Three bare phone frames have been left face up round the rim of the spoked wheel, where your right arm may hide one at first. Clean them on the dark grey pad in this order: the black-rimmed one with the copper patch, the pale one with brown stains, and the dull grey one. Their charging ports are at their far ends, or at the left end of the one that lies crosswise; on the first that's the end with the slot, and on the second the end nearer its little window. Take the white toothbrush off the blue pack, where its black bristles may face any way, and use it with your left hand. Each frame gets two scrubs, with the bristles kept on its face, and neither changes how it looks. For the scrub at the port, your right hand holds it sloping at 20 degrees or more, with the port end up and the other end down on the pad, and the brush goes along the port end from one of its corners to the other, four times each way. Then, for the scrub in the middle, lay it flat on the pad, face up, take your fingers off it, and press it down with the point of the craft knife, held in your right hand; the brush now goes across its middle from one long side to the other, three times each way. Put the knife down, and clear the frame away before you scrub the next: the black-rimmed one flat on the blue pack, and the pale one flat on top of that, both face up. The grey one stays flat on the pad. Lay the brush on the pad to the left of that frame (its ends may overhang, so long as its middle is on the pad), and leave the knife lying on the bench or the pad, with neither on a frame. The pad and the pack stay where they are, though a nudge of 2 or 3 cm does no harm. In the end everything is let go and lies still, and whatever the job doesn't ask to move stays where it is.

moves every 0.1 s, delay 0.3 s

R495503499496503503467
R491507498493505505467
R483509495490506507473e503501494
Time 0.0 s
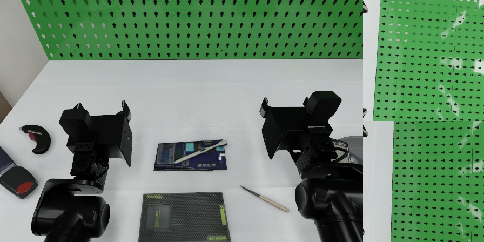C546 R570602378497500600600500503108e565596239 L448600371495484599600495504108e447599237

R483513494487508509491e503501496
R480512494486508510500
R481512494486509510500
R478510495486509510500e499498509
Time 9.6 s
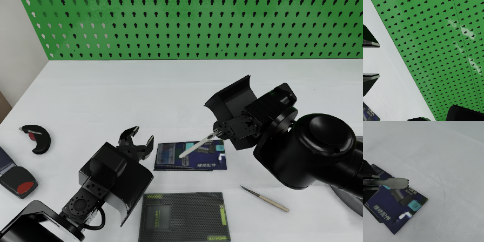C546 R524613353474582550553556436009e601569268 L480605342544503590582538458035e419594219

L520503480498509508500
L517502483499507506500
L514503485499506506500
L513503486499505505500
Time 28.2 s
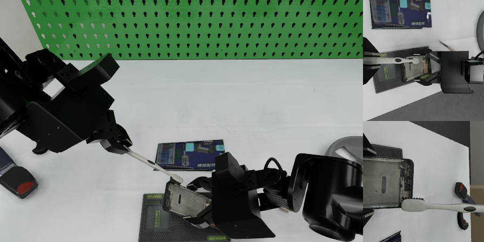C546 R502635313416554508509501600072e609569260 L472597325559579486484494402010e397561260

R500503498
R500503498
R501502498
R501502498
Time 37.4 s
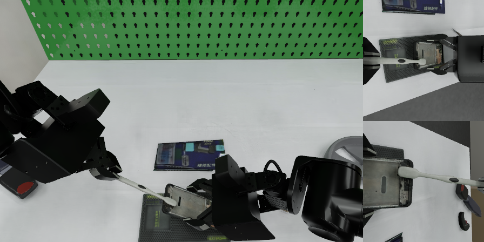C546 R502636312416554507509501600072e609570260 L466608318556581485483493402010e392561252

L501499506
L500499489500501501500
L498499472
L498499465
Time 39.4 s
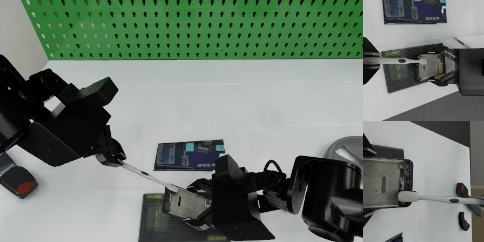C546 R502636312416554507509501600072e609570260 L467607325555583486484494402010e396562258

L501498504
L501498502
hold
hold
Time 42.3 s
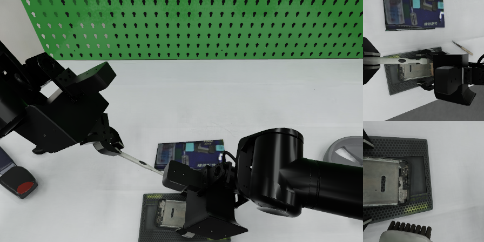C546 R499648312450587504509501600087e594568274 L466602328554583486483494402010e396560260

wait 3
R504487501500501501500
R509474501
R524476504502504504500
R535486506503507506500
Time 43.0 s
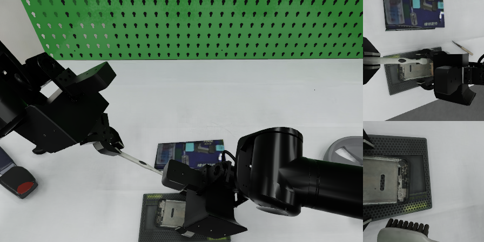C546 R498647312450587504509500600087e595567274 L466602328554583486483494402010e396560260

R542496504501509505500
R543500502500509505460
R542501503501510507460
R544504503501510507467
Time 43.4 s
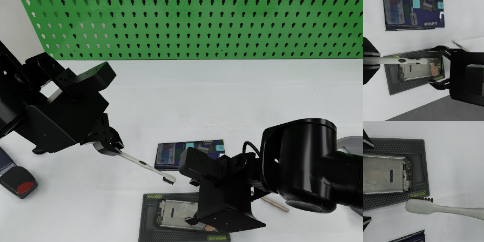C546 R506637315445583510515497599087e604564270 L466602328554583486483494402010e396560260

R530506499500506503486
R530505499500506503500
R532501502501508507500
R543503503501510507500e521493469
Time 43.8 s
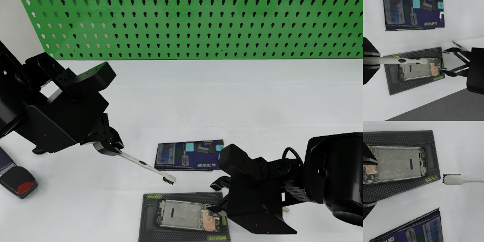C546 R520636317439576519526497596047e616561260 L466602328554583486483494402010e396560260

R531506500500507503500
R529507498500506503500
R532503500501507506500
R543504504501509507500
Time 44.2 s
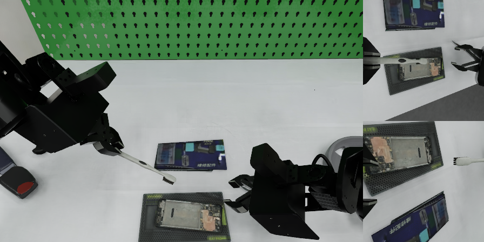C546 R531635319434570528536496593045e623558252 L466602328554583486483494402010e396560260

R530506500500506503500
R525506498499506503500
R522501500500506505500
R527503501501506503500
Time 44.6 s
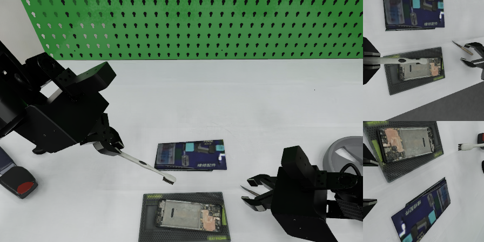C546 R542635321431563536544497590045e627556245 L466602328554583486483494402010e396560260

R523504500500504502500
R515503499500503502500
R512503499500503502500
R511502499500503502500
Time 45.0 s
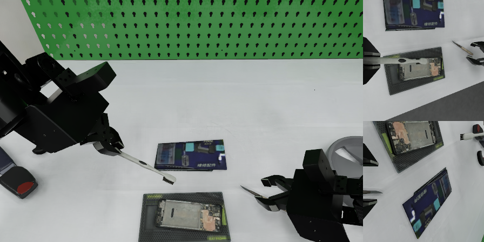C546 R550635322431559541550498586045e629554242 L466602328554583486483494402010e396560260

R511503500
R511502500499502501500
R510502500499502502500
R510502499500502502500
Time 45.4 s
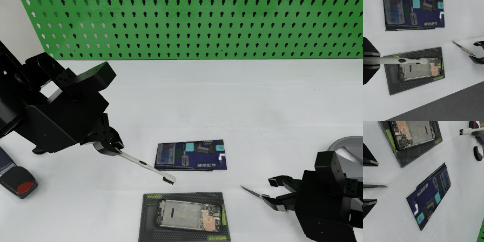C546 R554635322430557544553499585045e630554240 L466602328554583486483494402010e396560260

R508502499
R505502498
R503502499
R502502498
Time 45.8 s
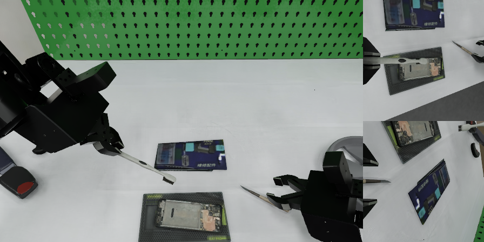C546 R557634323430555546555500584045e630554239 L466602328554583486483494402010e396560260

R502502498
R501502498
R501502499
R501501499
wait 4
R498509501500499500487
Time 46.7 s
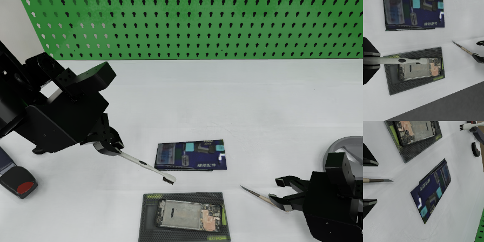C546 R558635323430555546555500583045e630554239 L466602328554583486483494402010e396560260

R496516501500498500487
R494518501500498500490
R493515500500498500500
R495508501
R496507500
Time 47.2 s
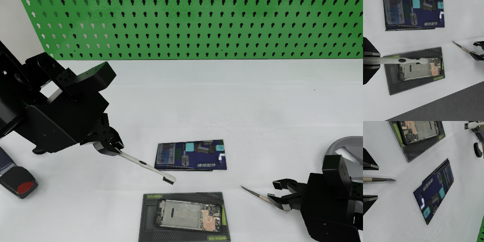C546 R558639323430555545554500584034e629556240 L466602328554583486483494402010e396560260

R497507501500498500500
R497509500
R497508501
R496507501501498501500
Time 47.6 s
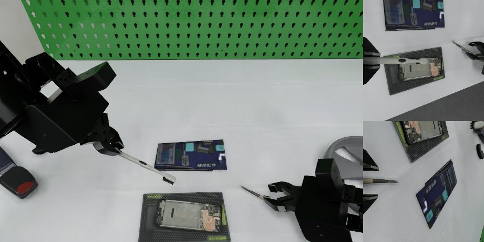C546 R557642323429555544553500585032e627559241 L466602328554583486483494402010e396560260

R496507501
R497505501500499500468
R497502500500500500468
R499501500500500500479
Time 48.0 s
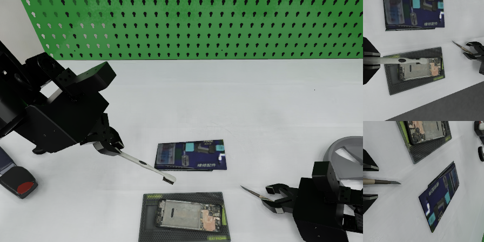C546 R556645324428555543551500586032e625561242 L466602328554583486483494402010e396560260

R499500500500500500492
R499500499500500500492
R499500500500500500492
hold
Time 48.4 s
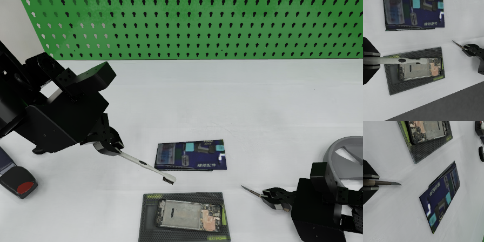C546 R555646324428555542551500586009e625562243 L466602328554583486483494402010e396560260

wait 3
R495488497499497497492
R491475495498495494492
R484472493498491491492 L502511497500498496500
R480478492498488487492 L504521495500497492500
R476483490498487487492 L503533491499496490500
R475483492498488488492 L503538490499495489500
R482488495499492492492 L502532491499496491500
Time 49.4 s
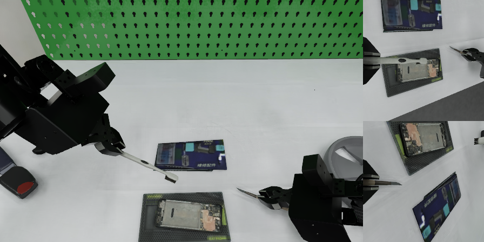C546 R550640320431564533543500590009e627556244 L467603328557581487484496401010e396562259

R480488495499491492492 L503533490498496491500
R481491492497491490492 L505532492499496490500
R478488495498491492492 L504532491499496491500
R480489497499492494492 L503527492499496492500
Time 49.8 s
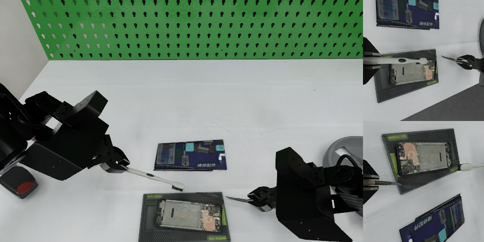C546 R542636315438576521529498596009e627554249 L469615325569572491488499401010e396567252

R484493497499493494492 L503522494499497493500
R486493496500494495492 L502520495499497494500
R488494498500495496492 L502516496500498495500
R492496499500497498492 L501511497500498497500
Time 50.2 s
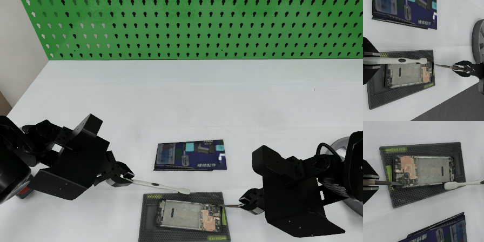C546 R536634312446583511519500598009e624554255 L470625322577563494493500400010e399573248

R493498500500497498492 L502509498
R495500498500497498492 L502508498499499498500
R493500498500497498492 L502509497500499497500
R494501498499498498492 L501510497500499497500
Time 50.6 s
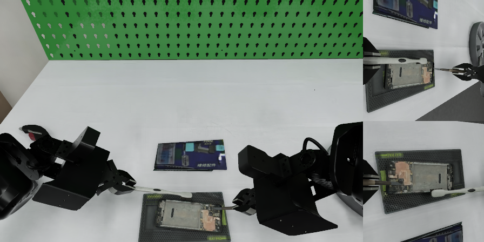C546 R533633311450586507513500599009e621555258 L471630321581559496495500400010e401576246

R493501498499498498492 L501509497499499497500
R495500499500498498492 L501507498
R497499500 L501504498
R499499501 L501502499
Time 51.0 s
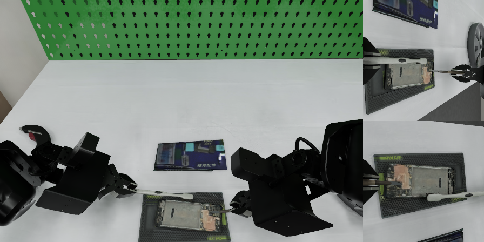C546 R531634309452588504510501599009e620555261 L472633321583556497496501400010e402577246

L500502499
L500502499
hold
hold
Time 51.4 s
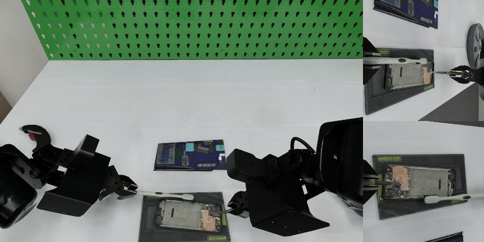C546 R530634309454589504509500600009e619556262 L472634320583555497497500400010e403578246

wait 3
R501502498 L501504500500499499500
R502505497 L502508499
R502505497 L501507499
R502505497 L501506500
R501504499 L502506500
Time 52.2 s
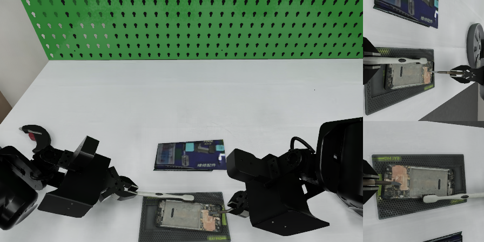C546 R530634309453588504508500600009e619556262 L472635320584554498497500400010e403579246

R501504499 L502506500500500499500
R501504499 L501505501
R500504498 L500506501
R500504498 L500504501
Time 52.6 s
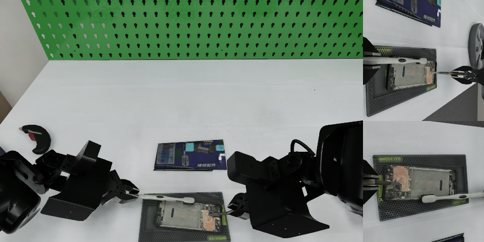C546 R530635309454588504508500600009e619556261 L472638320584554498497500400010e405580246

R500503499 L500503501
R500503499 L500502501
R500504498 L500502501
R500504498
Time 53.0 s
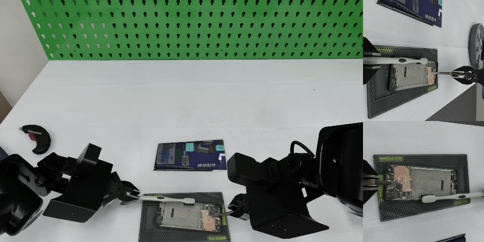C546 R530636309454588504508500600009e619556261 L473640320585553498497500400010e406581246

R501503498
R501503498
R501503498
R501503497
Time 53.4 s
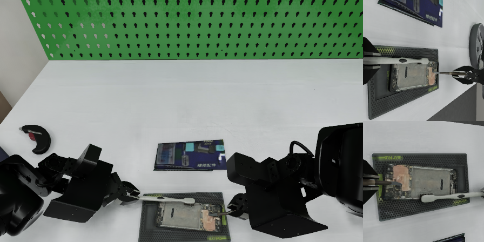C546 R530637309453588504508500600009e618557261 L473640320585553498497500400010e406581246

R501502498
R501502498
R501501499
hold
L499500492
R501501499 L499501484
L497501471
L496501463
L497501471
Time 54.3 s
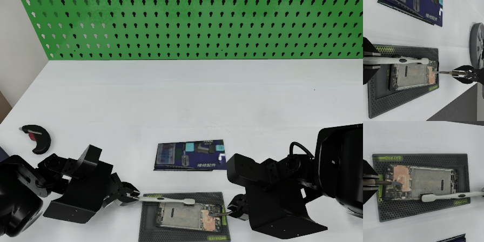C546 R530637309453588504508500600009e618557261 L473640318584554498497500400010e405580245

R500500500 L498500478500500501500
L498498481
R500501500 L499498494
L501499510
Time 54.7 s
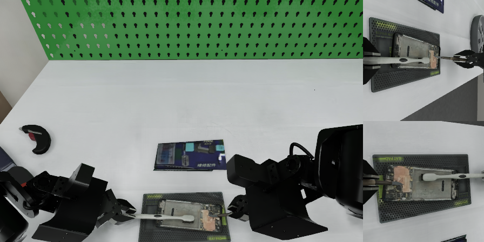C546 R530637309453588504508500600009e618557261 L472641308584554498497500400010e400578238

L503498528
L504498537
L503498530500499501500
L502497524
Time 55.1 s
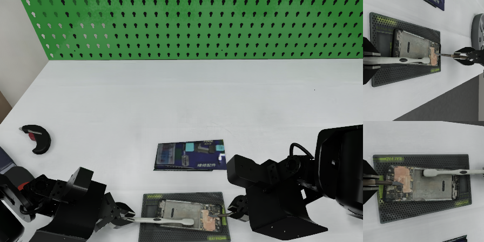C546 R530637308454589504509500600009e618557261 L472640307584555498497500400010e399578237

L502499521
R499500501 L501500506
L500499490
R499500501 L497500472
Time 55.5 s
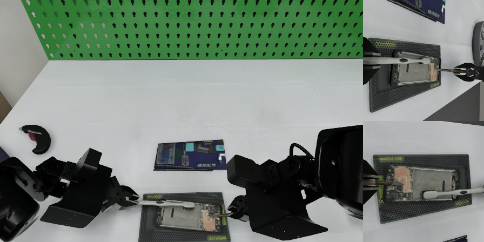C546 R531637308454589504509500600009e618557261 L472640318583556498498499400010e404580244

L496500464500500501500
L497501470
R499500500 L498500476
L498499479
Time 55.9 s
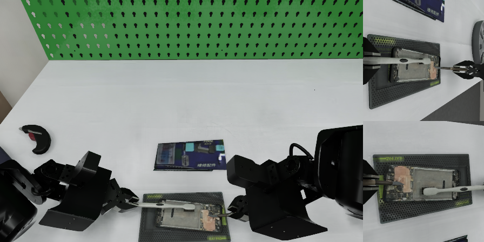C546 R530638309454589504509500600009e618557261 L472640314583556499498500400010e402579242

R500501500 L499498494
L501498510
L503498528
L503498537501500501500
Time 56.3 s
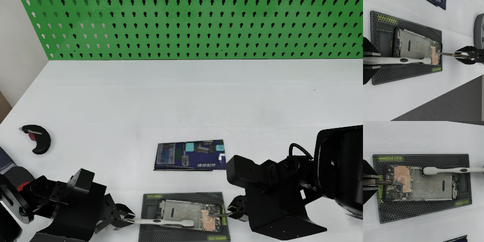C546 R530638309454588504509500600009e618557261 L471640305582557498498500400010e397577236

L503498530
L502497524
L502499521
L501499506
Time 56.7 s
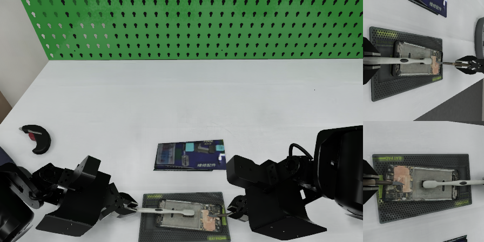C546 R530638309453588504508500600009e618557261 L472640314582557498498500400010e402579241

R500501500 L500499490
L498501472
L496501464499500501500
L497500470
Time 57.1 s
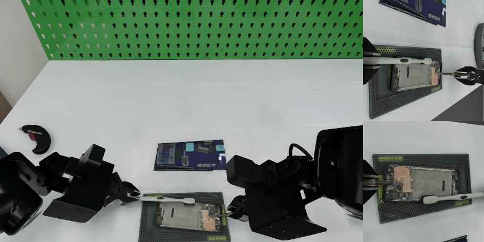C546 R530638309454588504508500600009e618557261 L473640319582557498498501400010e404580245

L498499476
L498499479
R499501500 L499499494
L501498511
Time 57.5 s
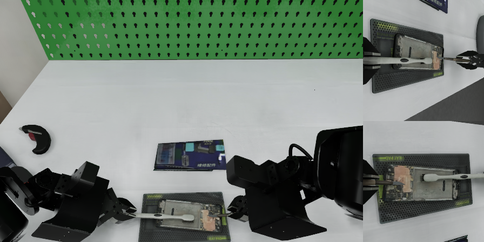C546 R530638309454589504509500600009e618557261 L472640308581558498498500400010e398577238

L502497524
L502498525501500501500
L503498522
L503498518
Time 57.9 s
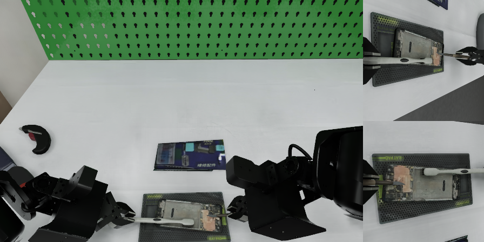C546 R530638309454589504509500600009e618557261 L472640307581558498497499400010e398577237

L502499514
L501499511
L501499509
L501499509
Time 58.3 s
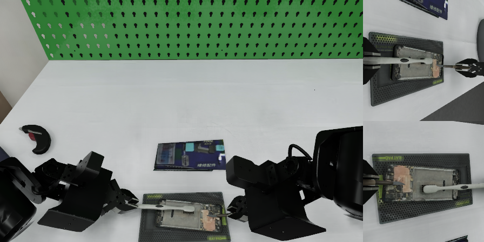C546 R530638309454589504509500600009e618557261 L472640315581559498497500400010e402579242

L501499508
L501499508
L501499507
L501499504
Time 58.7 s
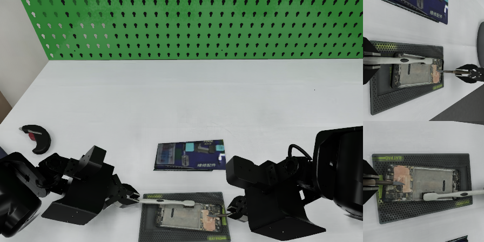C546 R530638309454589504509500600009e618557261 L472640318581559498498500400010e404579245

hold
hold
hold
R506492500500500503492 L499488500
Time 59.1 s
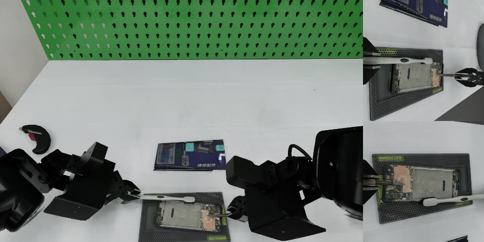C546 R530638309454589504509500600009e618557261 L473640320581559498498500400010e405579246

R511483500500500506492 L497476500500500501500
R520488501501501509492 L489468502501502504500
R525497502502501511492 L482467502501503507500
R527504499500501509492 L482470504502503506500
R526508500500501509492 L481470504502503506500
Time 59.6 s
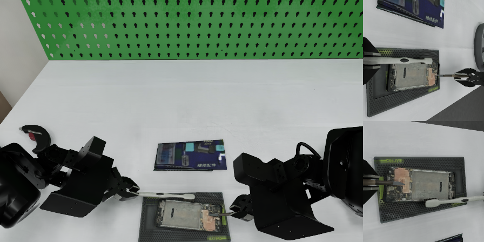C546 R532635308448585504508500600009e621555258 L472635320580560497497499400010e402577246

R524509500501501511492 L479471503501503507500
R524512499500501509492 L479471505502503507500
R521515499500501507492 L479470505502503507500
R516516500500501507492 L478469504502504508500
